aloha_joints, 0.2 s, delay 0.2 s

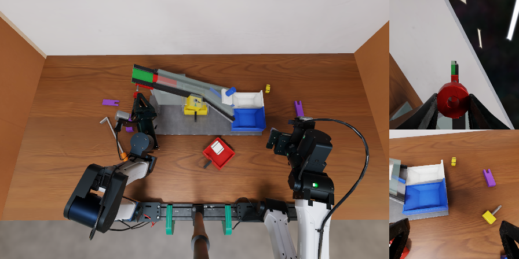R joints -10 46 46 -41 0 0, 258 -295 237, 75 -13 -65, -18 -98 0, 96. L joints -19 91 22 81 -33 -55, 387 215 243, 95 26 17, -2 -51 86, 33. Camera 49 9 891, 32 1 -95, 0 -100 -1
[-0.328, 1.588, 0.381, 1.412, -0.584, -0.951, 0.34, -0.180, 0.796, 0.805, -0.722, -0.008, 0.002, 1.00]

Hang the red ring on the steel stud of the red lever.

[-0.327, 1.600, 0.412, 1.400, -0.609, -0.950, 0.00, -0.180, 0.796, 0.805, -0.722, -0.008, 0.002, 1.00]
